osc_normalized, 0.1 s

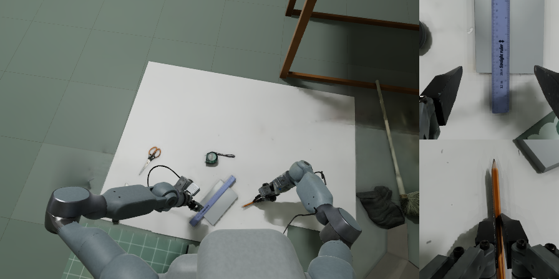R 372 -165 22, -25 58 -77, 92 39 0, 7. L 347 110 111, 11 -39 -92, -65 -72 23, 69. Camera 47 59 1489, 41 0 -91, 0 -100 0

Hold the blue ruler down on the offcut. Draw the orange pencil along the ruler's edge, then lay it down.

[0.003, -0.001, -0.014, 0.000, 0.000, 0.000, 1.00, 0.001, 0.000, 0.002, 0.000, 0.000, 0.000, -0.38]
